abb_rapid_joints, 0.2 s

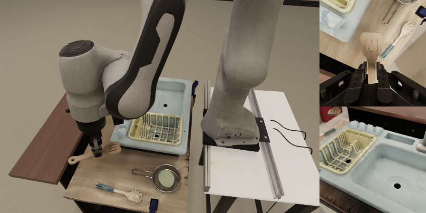R joints -2 3 33 -149 4 156 133, 394 239 143, 5 9 -99, -49 87 6, 20. Camera 156 559 688, 10 -69 -71, -99 -16 1
MoveAbsJ [-2.4,3.1,32.6,-149.0,3.6,156.4,132.5], vmax, fine, tool0;
g_MoveTo 19.8;

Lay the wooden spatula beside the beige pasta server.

MoveAbsJ [-1.0,9.7,29.4,-149.0,-5.9,162.5,141.5], vmax, fine, tool0;
g_MoveTo 0.2;
